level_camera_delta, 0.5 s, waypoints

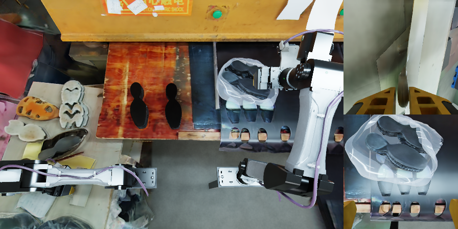R 319 618 350, 1 88 47, 100 -1 0, 93. L -471 1022 25, 65 75 -15, 74 -66 -12, 8. Camera 1064, -2 94 35, 100 2 0

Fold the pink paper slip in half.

R500500500 L490508504504501501497
